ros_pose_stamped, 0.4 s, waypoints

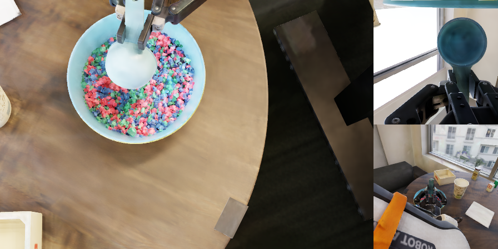R 556 -2 159, 59 80 13, -81 59 1, 21. Camera 571 235 816, -6 -18 -98, -95 31 0
pose: {position: {x: 0.5559, y: -0.0019, z: 0.1594}, orientation: {x: -0.295, y: 0.591, z: 0.343, w: 0.668}}
gripper: {position: 0.0211}

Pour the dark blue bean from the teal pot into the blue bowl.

pose: {position: {x: 0.5561, y: -0.0001, z: 0.1575}, orientation: {x: -0.302, y: 0.591, z: 0.344, w: 0.664}}
gripper: {position: 0.0002}
